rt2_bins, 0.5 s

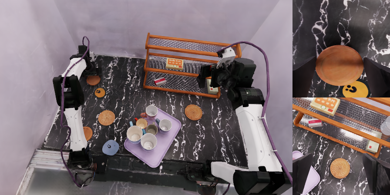R 379 -244 323, 84 29 -46, 32 -95 0, 90. L 536 408 40, 44 11 -89, 21 -98 -2, 87. Camera -93 7 893, 50 3 -86, 9 -100 1

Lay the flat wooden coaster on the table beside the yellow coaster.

0 128 128 128 128 128 128 0 128 128 124 128 128 128 37
